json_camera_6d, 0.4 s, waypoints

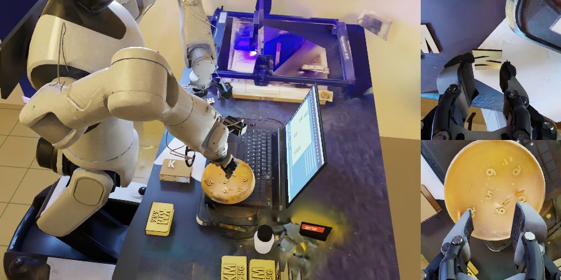R 47 84 1203, 25 41 88, 80 42 -43, 47. L -39 -95 1545, -2 72 69, 28 67 -69, 28. Camera 1037, -1 -71 -70
{"right": {"position": [0.047, 0.084, 1.203], "rotation": [0.545, -0.807, 0.227, 0.800, 0.421, -0.428], "gripper": 0.047}, "left": {"position": [-0.039, -0.095, 1.545], "rotation": [0.961, -0.177, 0.213, 0.276, 0.671, -0.689], "gripper": 0.028}}

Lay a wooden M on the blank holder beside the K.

{"right": {"position": [0.047, 0.084, 1.203], "rotation": [0.545, -0.808, 0.226, 0.801, 0.421, -0.426], "gripper": 0.022}, "left": {"position": [-0.048, -0.080, 1.502], "rotation": [0.975, 0.177, -0.136, -0.221, 0.681, -0.698], "gripper": 0.018}}
